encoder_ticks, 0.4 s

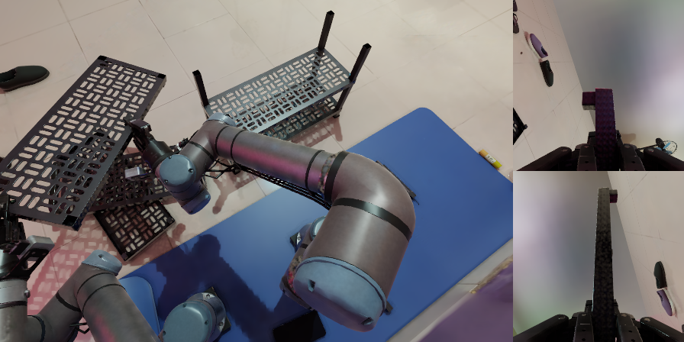R joints 117 -88 111 -28 105 109, 541 119 377, 97 21 9, 1 34 -94, 22. L joints 116 -106 138 -208 -125 110, 404 402 465, 98 -17 -7, 2 -29 96, 22. Camera -2 24 1003, 34 -20 -92, -51 -86 0
3376,1048,3314,1724,3247,3287,22,3364,840,3619,-314,621,3297,22

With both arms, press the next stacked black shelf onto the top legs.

3356,1014,3307,1761,3266,3275,0,3332,841,3583,-281,611,3288,0
